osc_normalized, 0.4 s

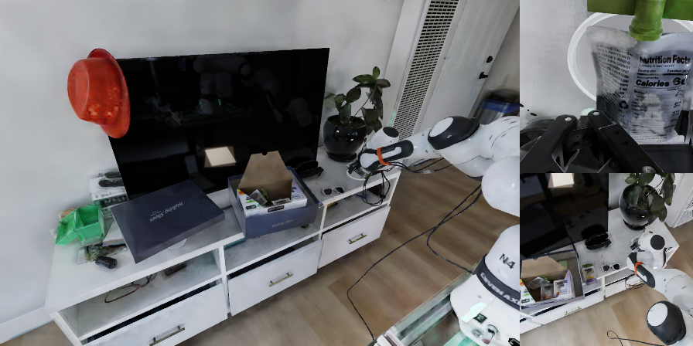R 751 -399 515, 48 -12 -87, -8 98 -17, 58. Camera -40 615 1229, 74 -40 -53, -47 -88 1

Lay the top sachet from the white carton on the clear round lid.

[-0.002, -0.006, 0.003, 0.000, 0.000, 0.000, 0.59]
